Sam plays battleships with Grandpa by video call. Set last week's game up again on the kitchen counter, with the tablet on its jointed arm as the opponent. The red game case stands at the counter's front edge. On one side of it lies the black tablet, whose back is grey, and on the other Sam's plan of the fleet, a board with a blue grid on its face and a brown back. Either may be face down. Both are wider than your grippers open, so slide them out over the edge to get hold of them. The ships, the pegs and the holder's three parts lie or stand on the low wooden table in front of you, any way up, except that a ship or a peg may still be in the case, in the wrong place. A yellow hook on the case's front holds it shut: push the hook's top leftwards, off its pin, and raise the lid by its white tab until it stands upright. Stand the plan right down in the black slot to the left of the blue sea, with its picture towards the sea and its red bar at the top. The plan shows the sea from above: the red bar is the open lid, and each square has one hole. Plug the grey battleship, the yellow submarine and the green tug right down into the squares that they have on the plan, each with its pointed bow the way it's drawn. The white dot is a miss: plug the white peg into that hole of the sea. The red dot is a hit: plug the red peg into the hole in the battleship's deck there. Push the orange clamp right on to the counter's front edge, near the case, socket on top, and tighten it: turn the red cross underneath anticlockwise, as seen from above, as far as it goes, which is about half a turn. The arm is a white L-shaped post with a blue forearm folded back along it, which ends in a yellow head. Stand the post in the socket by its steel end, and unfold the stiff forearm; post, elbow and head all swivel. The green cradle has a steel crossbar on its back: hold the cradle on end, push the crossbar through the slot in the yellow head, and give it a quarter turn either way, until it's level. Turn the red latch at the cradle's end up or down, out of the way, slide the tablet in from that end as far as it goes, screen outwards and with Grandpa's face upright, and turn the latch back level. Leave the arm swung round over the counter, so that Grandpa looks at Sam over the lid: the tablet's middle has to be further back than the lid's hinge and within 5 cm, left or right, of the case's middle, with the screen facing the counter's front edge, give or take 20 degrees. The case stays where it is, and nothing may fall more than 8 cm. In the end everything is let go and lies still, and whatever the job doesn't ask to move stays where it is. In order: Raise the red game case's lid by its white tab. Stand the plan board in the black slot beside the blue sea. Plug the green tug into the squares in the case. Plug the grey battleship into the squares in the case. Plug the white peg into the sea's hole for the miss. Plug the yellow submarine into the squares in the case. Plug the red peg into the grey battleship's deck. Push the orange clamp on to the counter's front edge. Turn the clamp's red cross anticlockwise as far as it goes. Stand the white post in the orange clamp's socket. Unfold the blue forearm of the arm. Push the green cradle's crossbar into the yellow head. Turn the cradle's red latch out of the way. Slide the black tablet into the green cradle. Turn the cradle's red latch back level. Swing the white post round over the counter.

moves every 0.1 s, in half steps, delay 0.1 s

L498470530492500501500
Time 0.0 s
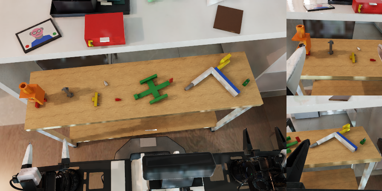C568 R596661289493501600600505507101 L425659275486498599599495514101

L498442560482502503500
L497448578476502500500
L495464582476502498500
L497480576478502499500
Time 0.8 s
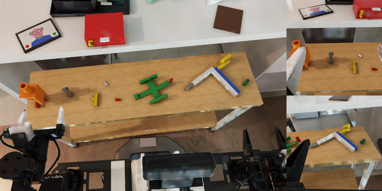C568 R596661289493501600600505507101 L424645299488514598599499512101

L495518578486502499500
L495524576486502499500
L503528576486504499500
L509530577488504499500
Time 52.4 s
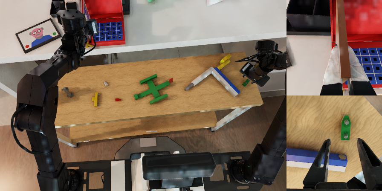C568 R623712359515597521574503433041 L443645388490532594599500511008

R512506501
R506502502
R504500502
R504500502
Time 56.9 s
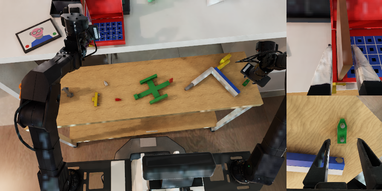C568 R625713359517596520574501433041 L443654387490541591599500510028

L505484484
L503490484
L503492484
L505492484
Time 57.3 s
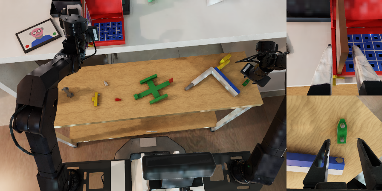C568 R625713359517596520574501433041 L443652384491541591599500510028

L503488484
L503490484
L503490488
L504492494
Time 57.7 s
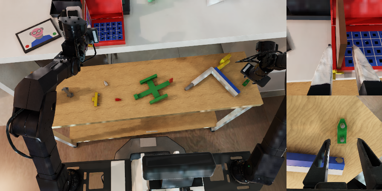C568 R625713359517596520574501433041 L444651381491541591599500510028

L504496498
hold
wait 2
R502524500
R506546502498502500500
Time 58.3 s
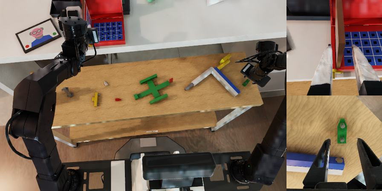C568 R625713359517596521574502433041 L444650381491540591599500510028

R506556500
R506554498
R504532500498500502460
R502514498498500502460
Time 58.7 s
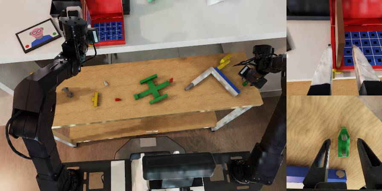C568 R626721360517597520573501432034 L444650381491540591599500510028

R500504498500500500473
R498500500500500500485
R498500500500500500485
R498500498500500500485
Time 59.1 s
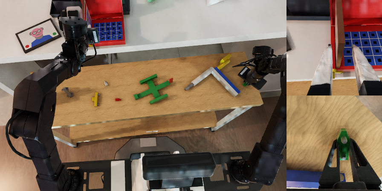C568 R627722360517597519573501432016 L444650381491540591599500510028

R498488500
R498478500
R498458500
R500440504
R500454506
R500476506
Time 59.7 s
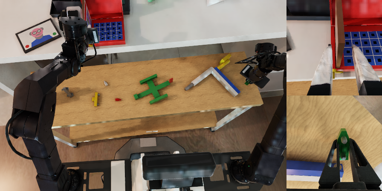C568 R627716359517597518573500432016 L444650381491540591599500510028

R500494502
hold
hold
hold
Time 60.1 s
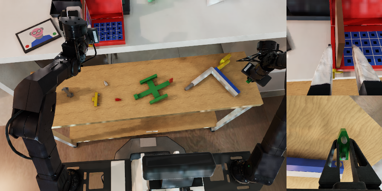C568 R627714360517597519573501432016 L444650381491540591599500510028

R483482519512506505490 L499506492497504488512
R466464536526510508490 L497512482494510476512
R468466534524506506490 L491510483493508482507
R462460536524506506490 L491506485493504482500
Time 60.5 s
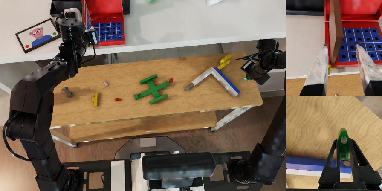C568 R624711363516595527569509428016 L445652379499543590599490506039

R457458537525508510490 L501506484494506476500
R462462532523504510490 L499506484493506480500
R460458533523504510490 L499504486493504480500
R456454535525508512490 L507500486494504476500
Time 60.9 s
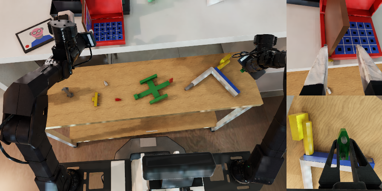C568 R617704370512591540564523427016 L445653376509546588597476503039

R456458533523504510490 L507500486493504480500
R454454531523502512490 L509498487493502480500
R452452531523504516490 L513496489491502477500
R452452531523504514490 L515496489491502479500
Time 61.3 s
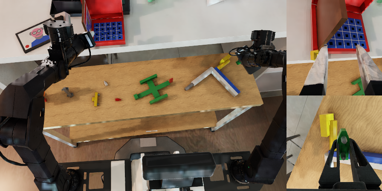C568 R609696376507585553558539428016 L448653374519548585592460502039

R450452531523502514490 L516492493491502479500
R446450528523500516490 L520488495491500477500
R446450526521500515490 L520486495493500478500
R444448526521500515490 L524486498491500479500
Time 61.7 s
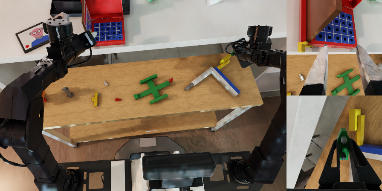C568 R600687382501577564551555433016 L451652372527550582584446505039

R440448528521498517490 L530484498491500479500
R438444528523498518490 L534482500491500479500
R438442528523498518490 L536486500489498479500
R436442526521496519490 L536484502489498479500
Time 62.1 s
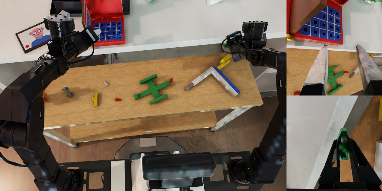C568 R590679386493568573543568441016 L457649371534551579575435510039

R436444524519496519490 L538486505491500479500
R459460517513496511490 L524490504495500488500
R457462515513494511490 L528492504493500487500
R447456518515496517490 L536488506491500481500
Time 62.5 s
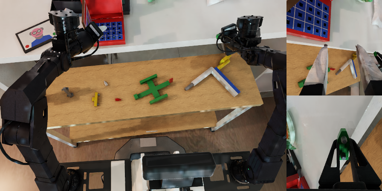C568 R580671390485559579536578448016 L463646371539550577566426515039

R432448522519494519490 L544484509491500479500
R451464513513494513490 L528492506495500488500
R455468511511494513490 L528492508495502488500
R445462514511494517490 L535490510491502481500
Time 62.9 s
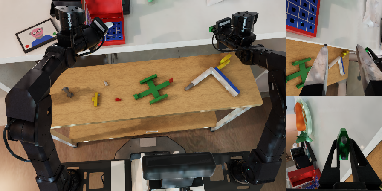C568 R571663393478550583528585456016 L469644372544549575557420519039

R433452520515492519490 L543488513491502479500
R449466511511492513490 L530494508495502488500
R451472509509492513490 L525496510495504488500
R441470512509492517490 L531494514493504482500
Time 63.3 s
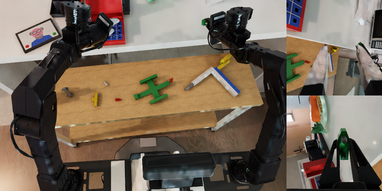C568 R561656395470542586520591463016 L476641374551547572547415523039

R429460515513490521490 L537494518495506478500
R445472508509490513490 L525500514497504486500
R449476509509490513490 L509502509
R439472510509490517490
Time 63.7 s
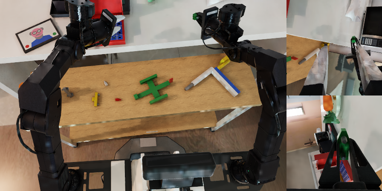C568 R551651397461533586512594469016 L481641376558544569538411525039

R427466511511488521490
R444478504509490513490
R446482504509490513490
R435480506509486519490
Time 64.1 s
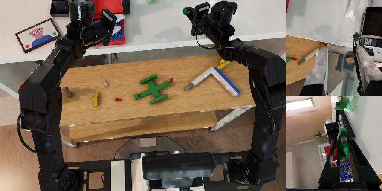C568 R540646399453524585503597474016 L481640376558543569538411524039

R425476505509484521490
R418482501509482521490
R418484499509482523490
R426488499509482521490
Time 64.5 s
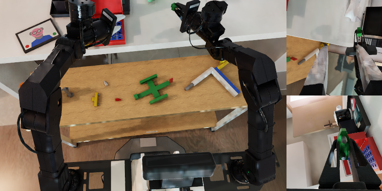C568 R527642400443513581492597479016 L481640376558543569538411524039

R424494495507482518490
R422498493507480520490
R432500491507482518490
R433508488507480518490
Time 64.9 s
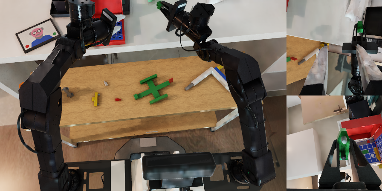C568 R513640399432501574480596481016 L481640376558543569538411524039

R429508483507476520490
R441508484505480516490
R445516480503480514490
R451516479503480516490
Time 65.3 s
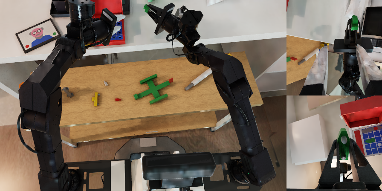C568 R502642396424490564471594480016 L481640376558543569538411524039

R453514479505482514490
R469510486505488508490
R477510486504490506490
R479508485503490508490
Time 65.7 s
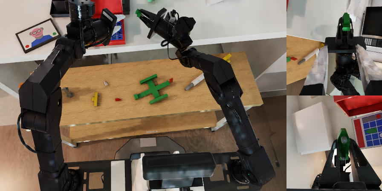C568 R495645393419483556466592478016 L481640376558543569538411524039

R479506483503488508490
R479506483504490506490
R483504487502492504490
R485506489502492504490
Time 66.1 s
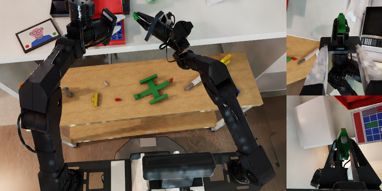C568 R492646391416479551463590477016 L481640376558543569538411524039

R485504489502492506490
R485504487504492506490
R487504489504494504490
R493500491
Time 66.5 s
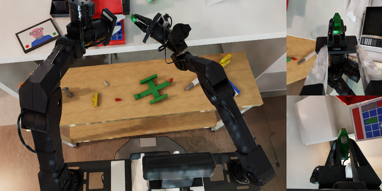C568 R489647390415476547462589476016 L481640376558543569538411524039

R496498496
R498496496
R498496496
R498496496
R498498496
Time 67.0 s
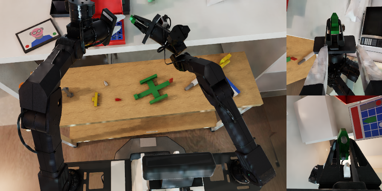C568 R489648389415475546461589476016 L481640376558543569538411524039

hold
hold
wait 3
L513514513500502502500
L522524524
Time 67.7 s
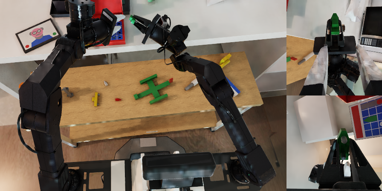C568 R489647389415475546461589477016 L481640377558543569538411524039

L523530522
L519528519
L515518519
L515512517
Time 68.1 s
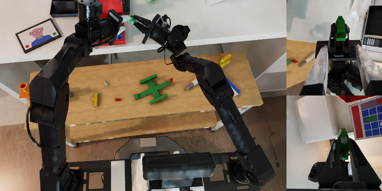C568 R489647389415475546461589477016 L485645380558544568539411525039

L511510513
L509510513
L507506513
L509506513
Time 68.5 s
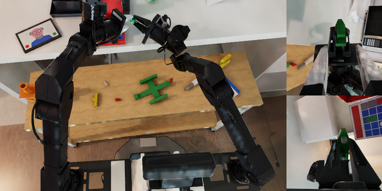C568 R489647389415475546461589477016 L488647383559544568539411524039

L509508511
L509510511
L504508506500500500461
L500504504500500500461
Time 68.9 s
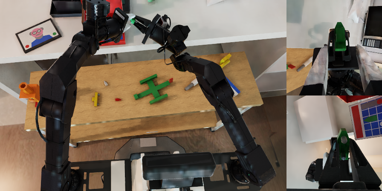C568 R489647389415475546461589477016 L489648385559544568539411524033

L500500502500500500475
L498502502500500500485
L498502502500500500485
L498502500500500500485
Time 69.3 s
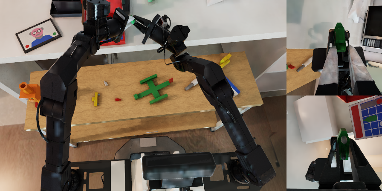C568 R489648389415475546461589476016 L490648385559543568539411523016

hold
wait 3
R500500500500500500517
R500500500500500500517
R500500500498500500514
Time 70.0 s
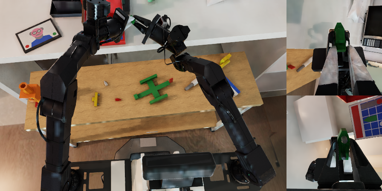C568 R489647389415475546461589477023 L490648385559543568538411523016

hold
R498504502
R500506502
R500506502
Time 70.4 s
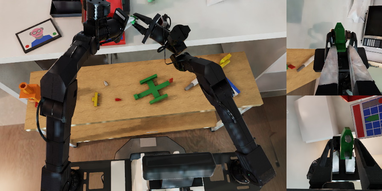C568 R489647389415475546461589477031 L490648385559543568539411524016

R515506493
R525510488
R529510486
R523500491
R522498495
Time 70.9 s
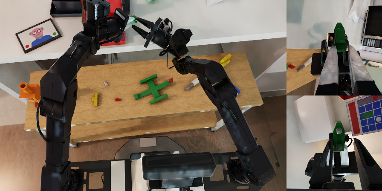C568 R491649386414476545462589475031 L490648385559543568539411524016

R520498495
R520502495
R520502497
R518502495
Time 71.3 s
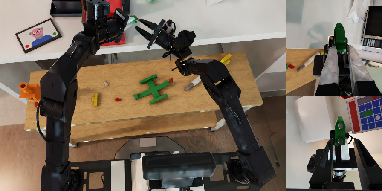C568 R494650385414476545462589475031 L490648385559543568539411524016

R518500495
R516498497
R512498501
R508498503
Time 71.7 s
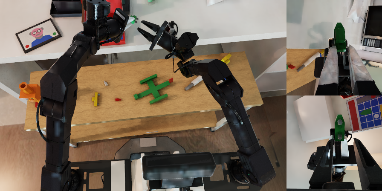C568 R496650383414476545462589475031 L490648385559543568539411524016

R506498502
R506498502
R506498502
R504498502
hold
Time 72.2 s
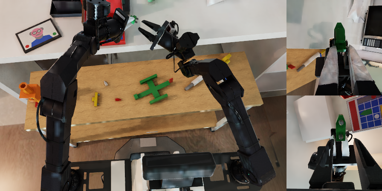C568 R497650384414476546462589475031 L490648385559543568539411524016

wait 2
L488506505503500516490
L475512508506500530490
L471512512508498535490
L471512512508498535490
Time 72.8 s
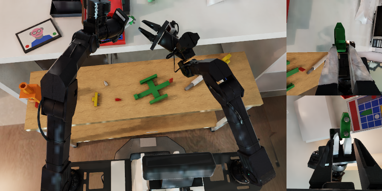C568 R497650384414475546462589476031 L486650386553549569551416521016

L471514510508500535490
L471514510508500535490
L471514512508498535490
L471514512508498535490
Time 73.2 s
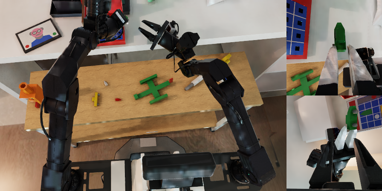C568 R497650384414475546462589476031 L480652388539556573570430516016

L473514510508500535490
L473514508508500535490
L473514508508500535490
L475514508508500535490
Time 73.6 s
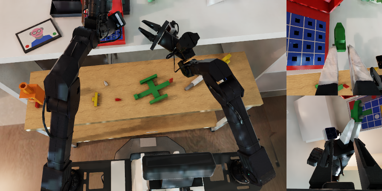C568 R497650384414475546462589476031 L474654390523559577585449513016

L475516508508500535490
L475516508508500535490
L475516508508500535490
L475514508508500535490
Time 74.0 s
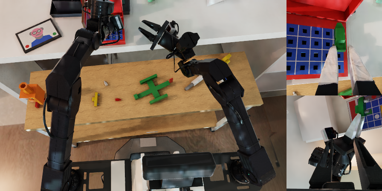C568 R497650384414475546462589476031 L468657393508559581595471511016

L475516508508500535490
L477514509508500531490
L488510505505500520490
L494512500501500510490
